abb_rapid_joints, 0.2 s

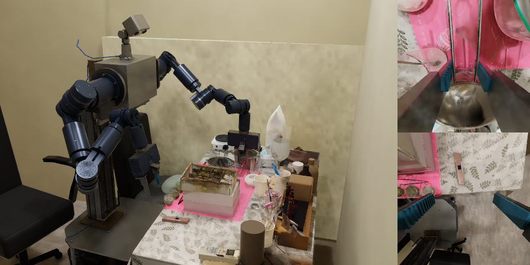R joints 134 -58 33 134 48 -115 -103, 301 -358 153, 25 1 -97, 1 -100 -1, 92. L joints -141 -100 145 -44 -35 86 46, 531 218 60, 0 -1 -100, -100 -1 0, 32. Camera 959 -1611 900, -32 88 -34, 94 35 0
T_ROB_R: MoveAbsJ [134.3,-58.0,32.7,134.3,47.7,-115.2,-102.8], vmax, fine, tool0;
T_ROB_R: g_MoveTo 92.0;
T_ROB_L: MoveAbsJ [-140.8,-100.5,144.7,-44.2,-34.7,86.0,45.9], vmax, fine, tool0;
T_ROB_L: g_MoveTo 32.5;

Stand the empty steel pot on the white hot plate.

T_ROB_L: MoveAbsJ [-141.3,-100.2,144.4,-45.7,-35.0,87.5,45.1], vmax, fine, tool0;
T_ROB_L: g_MoveTo 14.4;
